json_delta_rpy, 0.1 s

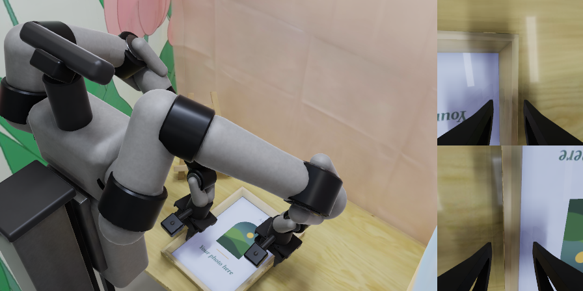R 286 -227 39, -14 10 -99, 6 99 10, 40. L 202 -12 42, -29 23 -93, 8 97 22, 29. Camera -323 -573 1097, 55 46 -69, 65 -76 0

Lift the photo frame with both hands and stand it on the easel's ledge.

{"right": {"position": {"x": -1.9, "y": 0.0, "z": -3.7}, "rotation": {"roll": 0.0, "pitch": 0.1, "yaw": -0.1}}, "left": {"position": {"x": -1.7, "y": 0.2, "z": -3.1}, "grip": 0.33}}
